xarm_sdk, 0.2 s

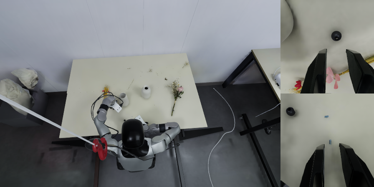R 221 -20 36, 62 39 -68, 53 -85 0, 17. L 364 181 40, 10 11 -99, -73 68 0, 25. Camera -106 -25 1160, 46 -3 -89, -7 -100 0
right.set_servo_cartesian([221.5, -19.6, 36.3, 180.0, -46.9, 32.1])
right.set_gripper_position(177)
left.set_servo_cartesian([363.6, 181.1, 40.1, -179.9, 8.6, -133.0])
left.set_gripper_position(262)

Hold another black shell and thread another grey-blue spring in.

right.set_servo_cartesian([224.5, -18.1, 26.5, 179.9, -46.9, 32.5])
right.set_gripper_position(190)
left.set_servo_cartesian([360.8, 178.0, 30.4, -179.9, 8.6, -133.4])
left.set_gripper_position(267)
